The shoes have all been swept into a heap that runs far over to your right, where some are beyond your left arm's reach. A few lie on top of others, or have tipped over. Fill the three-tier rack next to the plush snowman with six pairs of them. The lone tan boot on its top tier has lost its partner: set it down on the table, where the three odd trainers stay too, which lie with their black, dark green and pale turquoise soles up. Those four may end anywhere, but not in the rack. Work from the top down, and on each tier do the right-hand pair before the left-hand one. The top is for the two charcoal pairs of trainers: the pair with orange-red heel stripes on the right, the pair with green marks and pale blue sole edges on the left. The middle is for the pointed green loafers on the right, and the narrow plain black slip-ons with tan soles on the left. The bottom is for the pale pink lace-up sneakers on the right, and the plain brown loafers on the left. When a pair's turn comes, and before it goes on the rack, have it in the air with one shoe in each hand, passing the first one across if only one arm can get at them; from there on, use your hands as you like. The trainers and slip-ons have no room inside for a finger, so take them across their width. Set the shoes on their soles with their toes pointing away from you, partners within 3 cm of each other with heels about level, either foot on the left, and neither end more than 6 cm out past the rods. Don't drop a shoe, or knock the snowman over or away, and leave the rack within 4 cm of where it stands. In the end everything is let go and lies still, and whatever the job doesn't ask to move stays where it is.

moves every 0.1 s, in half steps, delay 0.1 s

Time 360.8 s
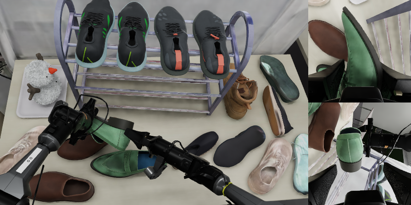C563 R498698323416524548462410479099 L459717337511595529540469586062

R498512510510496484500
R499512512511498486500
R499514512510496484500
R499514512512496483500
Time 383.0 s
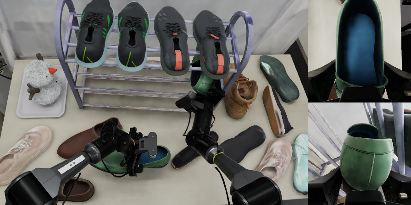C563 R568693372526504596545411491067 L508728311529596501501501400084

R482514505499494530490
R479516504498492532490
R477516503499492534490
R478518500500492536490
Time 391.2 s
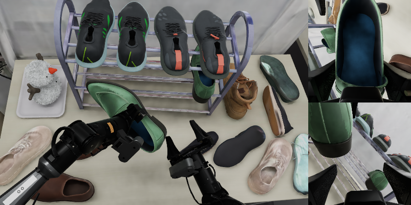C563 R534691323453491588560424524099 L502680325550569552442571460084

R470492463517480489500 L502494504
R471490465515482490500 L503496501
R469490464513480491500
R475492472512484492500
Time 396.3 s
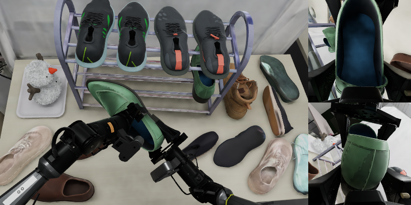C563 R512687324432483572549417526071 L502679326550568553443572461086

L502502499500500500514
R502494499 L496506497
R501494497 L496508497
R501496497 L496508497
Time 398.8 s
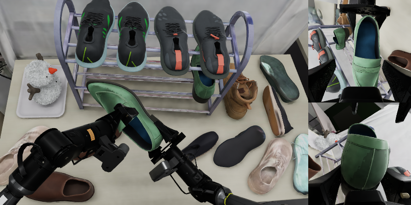C563 R511689324432486572546415526071 L493664317552565555445575463100

L496518500496500504500
L498516501
L500512500
L500508500
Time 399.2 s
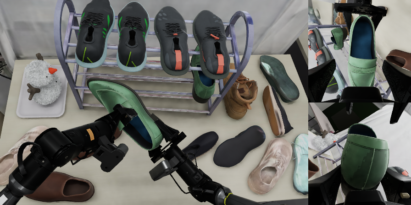C563 R512689325433485572547415526071 L493666316552567554444574462100

L501504502
hold
hold
hold
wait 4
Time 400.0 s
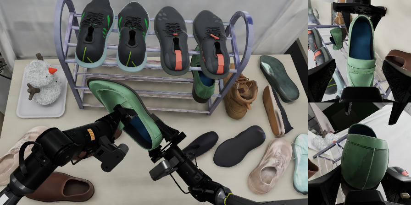C563 R512689325433485572547415526070 L493666317551567553443573462100

R503512514496506497490
R506524529494512492490
R509536549491520487490
R512548563489524483490
R521544577490530485490
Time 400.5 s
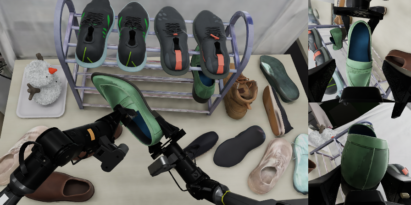C563 R513691331439489578545414523070 L493666317551567553443573462100

R529536584492536488490
R524524562494526492490
R529514562496528496490
R533510566497530495490
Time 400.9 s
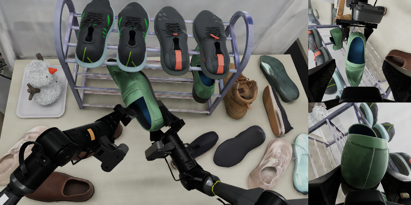C563 R518695343453494588545413518070 L493666317551567553443573462100

R526510552497524495490
R532510554496526496490
R536510558496528497490
R542510566496532497490
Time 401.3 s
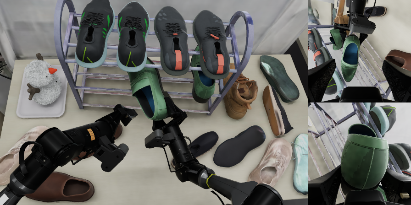C563 R523695352467495594547412511070 L493666317551567553443573462100

R547510566496534497490
R550508562496534497490
R550506560495534498490
R551504557495534498490
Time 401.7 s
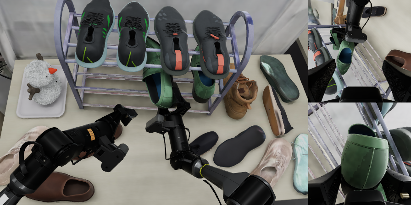C563 R531695363486497599548413504070 L493666317551567553443573462100

R549506553493532499490
R544512547491528500490
R541516542491524500490
R527520531490518507490
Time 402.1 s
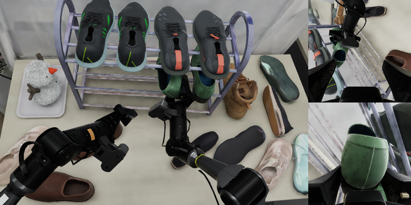C563 R540695371505499600550414497070 L493666317551567553443573462100

R514522522490514512490
R496522513492508520490
R486524507493506526490
R479524504494504532490
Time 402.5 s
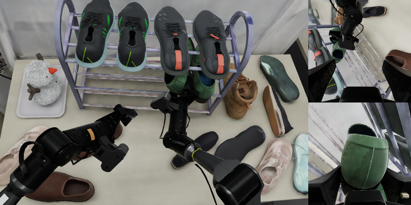C563 R543697374516504599559419494070 L493666317551567553443573462100

R474524502495502534490
R474522502496502536490
R475520504497502535490
R477520503497502535490
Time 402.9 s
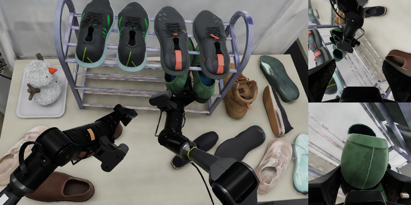C563 R541700374520509598574433491070 L493666317551567553443573462100

R477520503497500535490
R477522503497500535490
R477524503497498535490
R479526502497496535490
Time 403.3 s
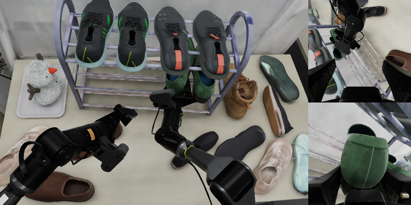C563 R539700374523511597585450486070 L493666317551567553443573462100

R481532503497492535490
R486536503497492533490
R489540501496492531490
R494538501494490523490
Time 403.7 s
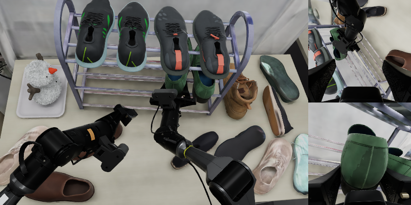C563 R537702374520514597594470485070 L493666317551567553443573462100

R498536501494490519490
R496530500496492509490
R493522499496492502490
R495522498495492498523
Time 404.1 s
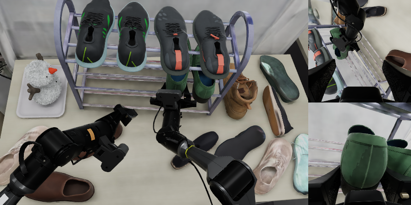C563 R538704375519516597597480485070 L493666317551567553443573462100

R495522498493492495523
R495522498493492495518
R490532498490490494500
R489536496488492495500
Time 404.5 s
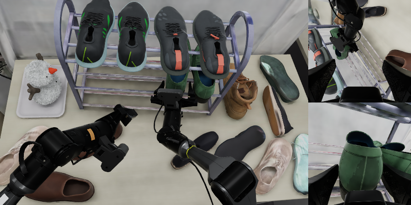C563 R538702375518513597597480485091 L493666317551567553443573462100

R491536496489494496500
R496528496492496497500
R495514480494498496500
R493500463
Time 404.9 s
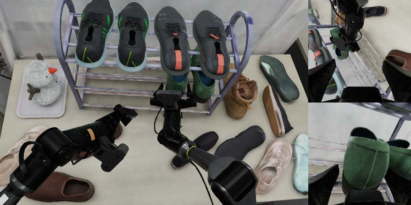C563 R537705374516517597597478488091 L493666317551567553443573462100

R490486449
R490476445
R496472448
R502478463
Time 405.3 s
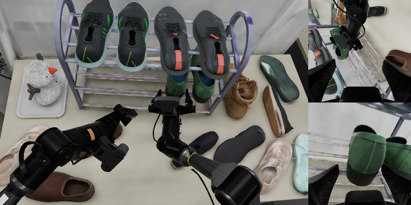C563 R535704366514519597597477490091 L493666317551567553443573462100

R503480470
R502482472
R503484474
R503484476
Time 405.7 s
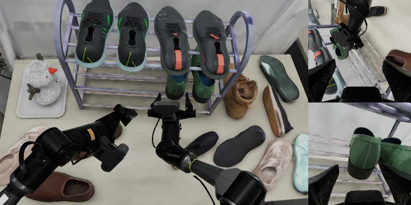C563 R535702362515518597597477490091 L493666317551567553443573462100

R503486479
R503486479
R503486479
R504486482
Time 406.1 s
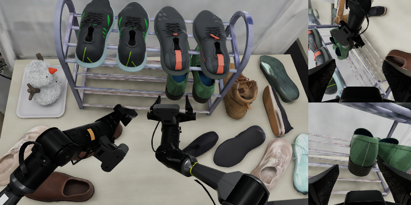C563 R534701359515518597597477490091 L493666317551567553443573462100

R505488488
R505490493
R504492496
R504492496
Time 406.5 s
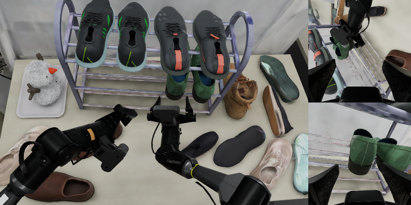C563 R534701358515518597597477489091 L493666317551567553443573462100

R504494496
R503496496
hold
hold
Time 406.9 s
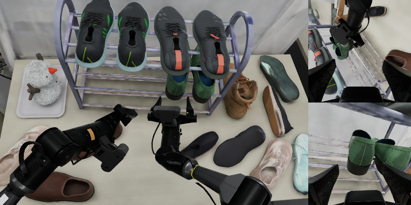C563 R535700358516517597597478488091 L493666317551567553443573462100

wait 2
R513482498501496506494 L514508506496496496491
R524466495501494511494 L529518512493494490491
R538452492502492513500 L548528520488488481500
R548446493504492512500 L561534523487486475500
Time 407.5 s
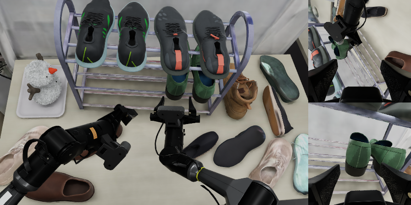C563 R538695356514517598598483489086 L495668319551567553448574457092

R538458496502492508500 L555532515489488479500
R546466497504496507500 L556536514486488478500
R557470498503500505500 L563540513485486474500
R555474499 L558538513486486476500
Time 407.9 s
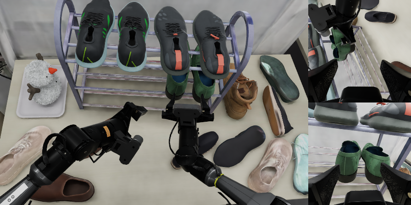C563 R548687355513515598599489489086 L504674322555565553461576448092

R562476498502504504500 L557540511484486477500
R567478500502508504500 L555540508483486475500
R572480500502510504500 L555542508483486475500
R575480498503512501500 L556546505483484475500
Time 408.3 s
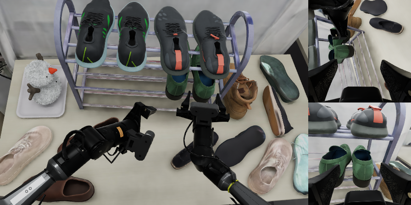C563 R560682355518514597598492483086 L513681324558563552475575438092

R577482497503514501500 L555546503482484473500
R573484499503512501500 L552544501483484475500
R573480499503514501500 L551546499483484475500
R573476499502514499500 L553550498482484473500
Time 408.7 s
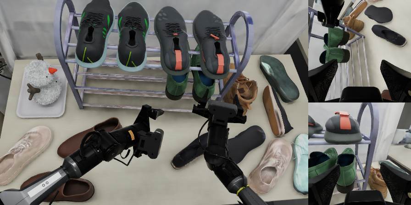C563 R574679354528512595596494472086 L521689325561560551490570429092

R564478499504512498500 L546544497483486475500
R564470503504512500500 L545548495483484475500
R568462506507512501500 L546550493482482473500
R555462508507510501500 L538544492483484475500
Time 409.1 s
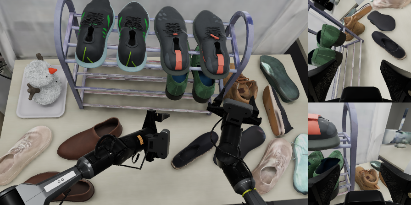C563 R587676353538511592593494463086 L528698325564557551506562422092

R556454514508508498500 L536546491484486477500
R557448520508508498500 L535548489483486475500
R554450522507506496500 L532544488484486477500
R551456535503504496500 L531548486483486475500
